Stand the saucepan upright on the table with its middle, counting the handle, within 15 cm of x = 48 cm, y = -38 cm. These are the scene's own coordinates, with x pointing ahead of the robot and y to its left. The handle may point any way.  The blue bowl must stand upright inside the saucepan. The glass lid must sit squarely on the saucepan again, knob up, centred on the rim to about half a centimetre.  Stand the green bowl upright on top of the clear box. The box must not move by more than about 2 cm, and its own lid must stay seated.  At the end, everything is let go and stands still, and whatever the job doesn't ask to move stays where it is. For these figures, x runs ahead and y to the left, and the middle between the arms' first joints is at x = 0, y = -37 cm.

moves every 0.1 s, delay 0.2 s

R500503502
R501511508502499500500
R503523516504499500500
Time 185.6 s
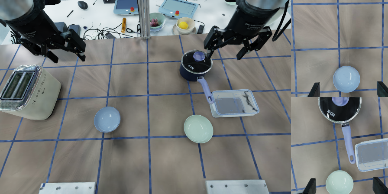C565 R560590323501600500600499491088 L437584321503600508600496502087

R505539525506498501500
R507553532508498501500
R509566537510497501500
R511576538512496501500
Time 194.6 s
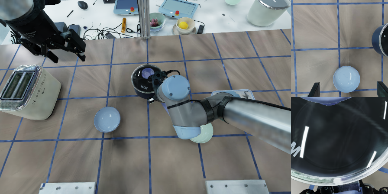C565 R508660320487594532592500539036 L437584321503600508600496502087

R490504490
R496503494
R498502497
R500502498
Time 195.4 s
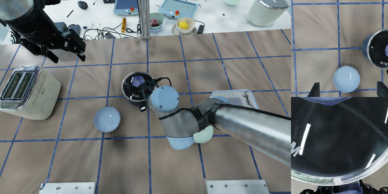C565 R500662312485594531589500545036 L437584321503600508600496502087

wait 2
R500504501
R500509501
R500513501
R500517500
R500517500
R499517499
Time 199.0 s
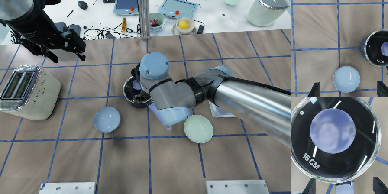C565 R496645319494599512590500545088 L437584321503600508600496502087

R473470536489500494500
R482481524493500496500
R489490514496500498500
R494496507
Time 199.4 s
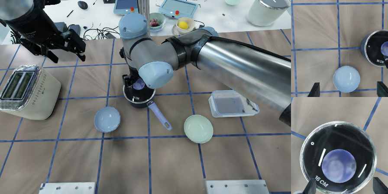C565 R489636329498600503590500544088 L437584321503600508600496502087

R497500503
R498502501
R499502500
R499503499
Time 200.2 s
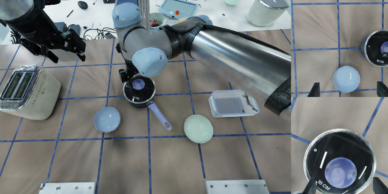C565 R487634332500600500590500544088 L437584321503600508600496502087

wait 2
R500504500
R499509499
R499514499
R498519498
R498521498
R498522498
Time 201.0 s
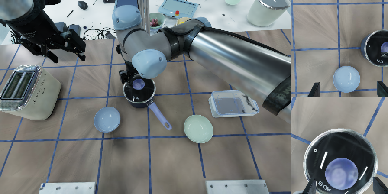C565 R486636332500600500590500544088 L437584321503600508600496502087

R499523499
R499523499
R500522500
R500521500
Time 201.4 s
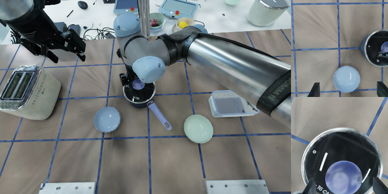C565 R486642331500600500590500544088 L437584321503600508600496502087

R500515500
R500510500
R500506500500500500460
R500503500500500500460
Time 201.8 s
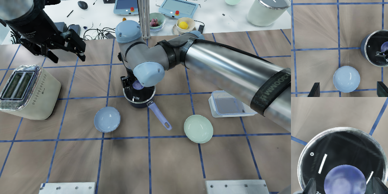C565 R486646331500600500590500544088 L437584321503600508600496502087

R500502500500500500460
hold
R500501500500500500460
R500500500499500500460
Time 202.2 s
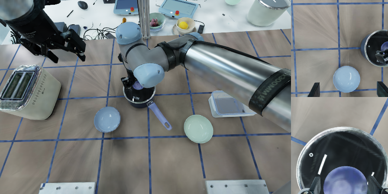C565 R486647331500600500590500544063 L437584321503600508600496502087

R500500500499500499460
R500500500499500499460
R500500500500500500460
hold
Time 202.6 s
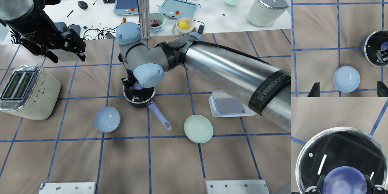C565 R486647331500600500590500544062 L437584321503600508600496502087

hold
hold
R500500500
hold
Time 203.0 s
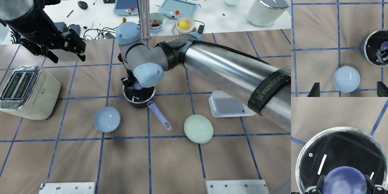C565 R485647331500600500590500544062 L437584321503600508600496502087

R500499500
R500498500
R500497499
R501496499
R501495499
R501495499
R501495499
R500495500
R500496500
R500497500
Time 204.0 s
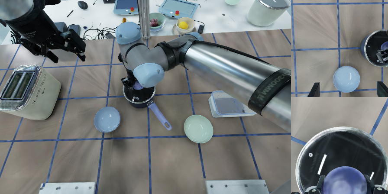C565 R486647331500600500590500544062 L437584321503600508600496502087

R500497500
hold
hold
hold
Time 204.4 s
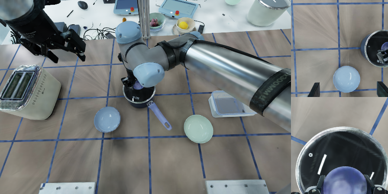C565 R486646331500600500590500544062 L437584321503600508600496502087

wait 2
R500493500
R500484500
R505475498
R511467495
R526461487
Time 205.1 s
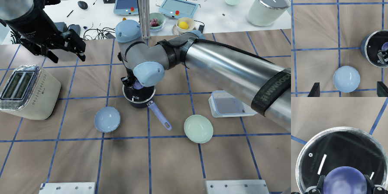C565 R486643331500600500590500544062 L437584321503600508600496502087

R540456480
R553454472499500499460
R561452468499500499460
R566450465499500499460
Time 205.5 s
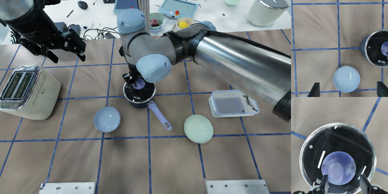C565 R492633328500600501590500545050 L437584321503600508600496502087

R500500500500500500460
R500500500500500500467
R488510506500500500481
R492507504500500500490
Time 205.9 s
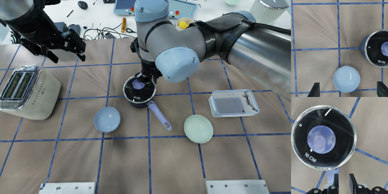C565 R502625323500600500590500544015 L437584321503600508600496502087

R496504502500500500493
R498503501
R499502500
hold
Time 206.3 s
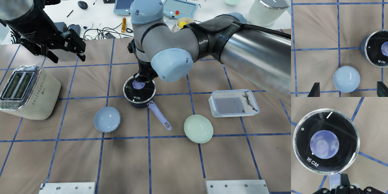C565 R500627324500600500590500544001 L437584321503600508600496502087

hold
hold
hold
R497503501500500500540
R494505503499500500540
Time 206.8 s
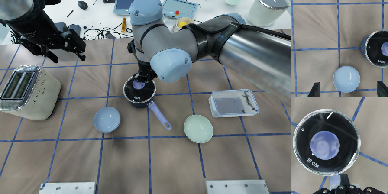C565 R499627324500600500590500544001 L437584321503600508600496502087

R490508505499500500540
R487509507499500499540
R485510508499500499540
R484510509499500499540
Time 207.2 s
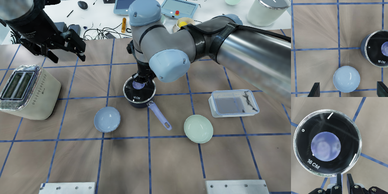C565 R498628325500600500590500544019 L437584321503600508600496502087

R484511509499500499540
R483511509499500499540
R483511509499500499539
R483511509499500500526
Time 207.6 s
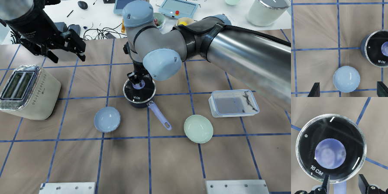C565 R494631327501600499590500545062 L437584321503600508600496502087

R483511509499500500513
R483511509499500500508
R483511509
R483511509499500499500
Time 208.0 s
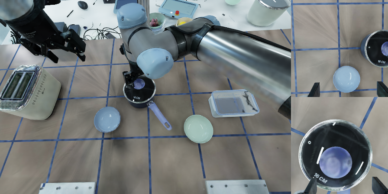C565 R491634329501600498590500545087 L437584321503600508600496502087

R485513508
R487515507
R491517505
R494519503
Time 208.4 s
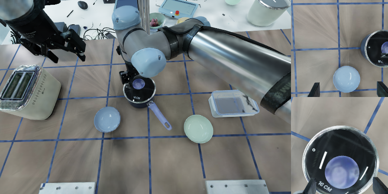C565 R486637331501600497590500545088 L437584321503600508600496502087

R496520502
R498521501
R500521500
R500520499
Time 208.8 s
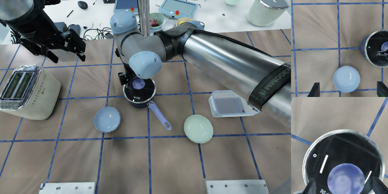C565 R485641332502600497590500545088 L437584321503600508600496502087

R501514499
R501510500
R501505500499500500460
R500503500499500500460
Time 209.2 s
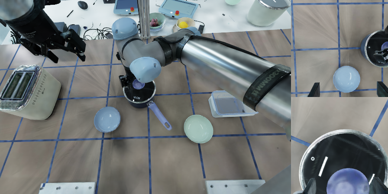C565 R485646332502600497590500545088 L437584321503600508600496502087

R500501500499500500460
hold
R500500501500500500460
R500500500500500500460
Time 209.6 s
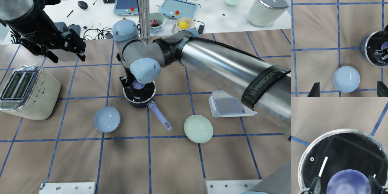C565 R485646331502600497590500545063 L437584321503600508600496502087

R500500500500500500460
R500500500500500500460
R500500500500500500460
hold
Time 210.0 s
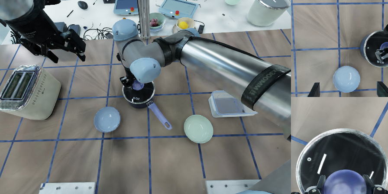C565 R484646332502600497590500545062 L437584321503600508600496502087

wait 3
R501492500
R501483500
R506474497
R511465495
R526457487501500501490
R540453480
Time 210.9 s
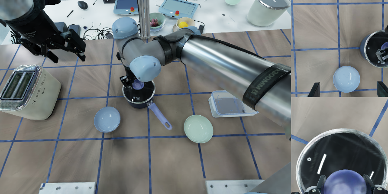C565 R485643331502600496590500545062 L437584321503600508600496502087

R552450473502500501490
R561448468
R566447466
R551459473
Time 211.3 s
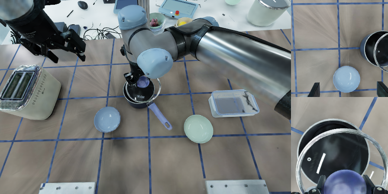C565 R495632327501600497590500545062 L437584321503600508600496502087

R553459472502500501490
R552459472
R556456470
R550461473
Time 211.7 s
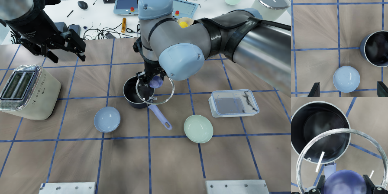C565 R508621320501600498590500545062 L437584321503600508600496502087

R543466476
R529477483
R518485489
R510492494
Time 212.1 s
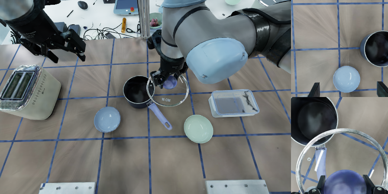C565 R520613314500600499590500545062 L437584321503600508600496502087

R505496497
R502498498
hold
hold
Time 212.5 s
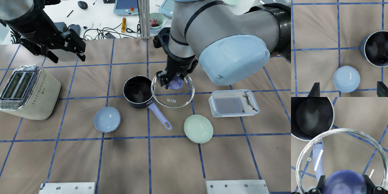C565 R523610312500600499590500545062 L437584321503600508600496502087

R498501501
R498501501
R498501501
R498501501
R499501501
hold
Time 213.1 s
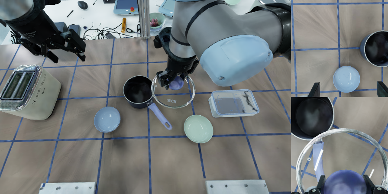C565 R523610312500600499590500545062 L437584321503600508600496502087

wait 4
L498508500499501500500
L494531500498504499500
L487564497496509497500
L480600491494514495500
L475629480493518492500
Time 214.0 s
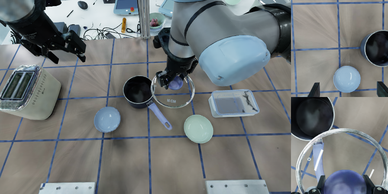C565 R522611312500600499589500545062 L436588320504600507600496500087

L480608481494515493500
L480619468494517492500
L483621456495518491500
L487596462496514492500
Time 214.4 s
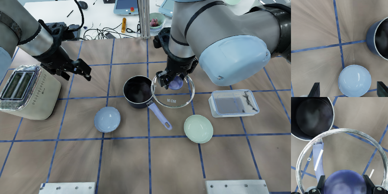C565 R522611312500600499590500545062 L431612318509600501599491489087

L490596454496514491500
L493584454497513492500
L496569459498511493500
L498549469499508495500
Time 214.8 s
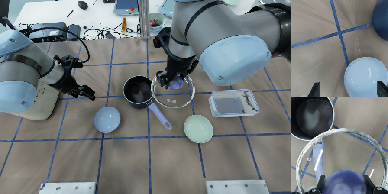C565 R522610312500600499590500545062 L427640307517599496595483475087

L499530480499505497500
L500516489499502498500
L500508494
L500504497
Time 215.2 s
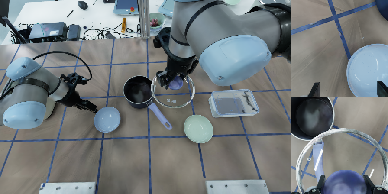C565 R522610312500600499590500545062 L427651300520598493593479469087

L500502499
hold
hold
hold
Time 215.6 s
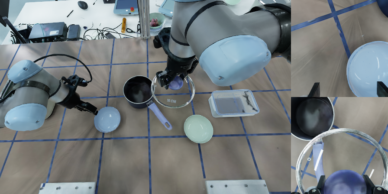C565 R522610312500600499590500545062 L427652299521598493593478469087

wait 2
L502504499501500500460
L503508499501500500460
L505513497501500500460
L507517496
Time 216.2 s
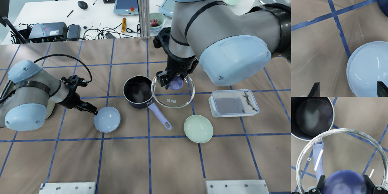C565 R522610312500600499590500545062 L427652299521598493593478469087

L508519496500500500460
L508521496500500500474
L507522496500500500488
L507522497500500500492
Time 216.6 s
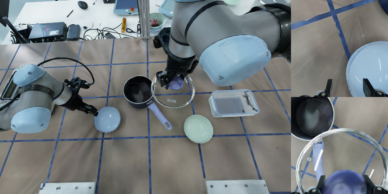C565 R522610312500600499590500545062 L428656299521598494593478469047

L506521497500500500495
L505520498
L504515498
L503510499
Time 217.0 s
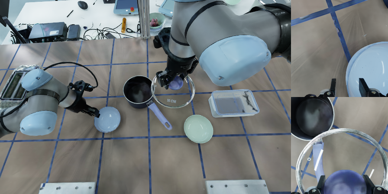C565 R522610312500600499590500545062 L430662298521598494593478469039

L502505499500500500461
L501503499500500500461
L501501499500500500461
hold
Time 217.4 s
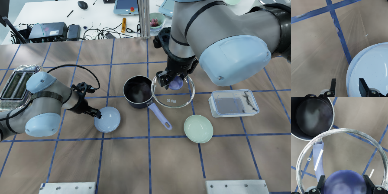C565 R522610312500600499590500545062 L430664298521598494593478469039

L500500499499501500469
L500500500499501500483
hold
hold
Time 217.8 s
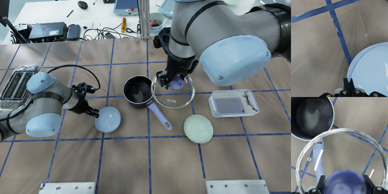C565 R522610312500600499590500545062 L430664298521598493593478469003

hold
hold
hold
hold
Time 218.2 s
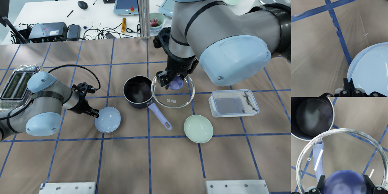C565 R522610312500600499590500545062 L430664298521598492592478469003

hold
L500491500
L500482500
L503468502
L505457504
L511444509
L516435513
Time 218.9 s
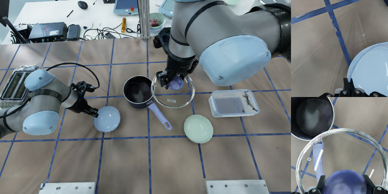C565 R522610312500600499590500545062 L430661298521598492592478469003

L517439513
L516445512
L512461508
L508475505
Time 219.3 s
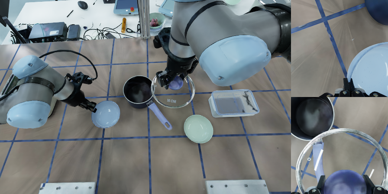C565 R522610312500600499590500545062 L434645301520598492592478469003

L504486503
L502493501
L501497500
hold
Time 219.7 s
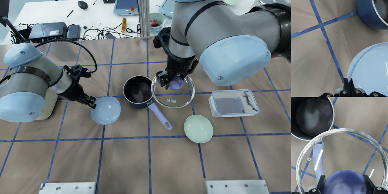C565 R522610312500600499590500545062 L435639302520598492592478469003

hold
L500502500
L499503500
L499503500
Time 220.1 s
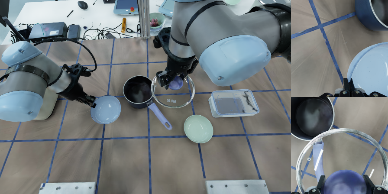C565 R522610312500600499590500545062 L436638302521598493592478469003

L499503499
L500502499
hold
hold
hold
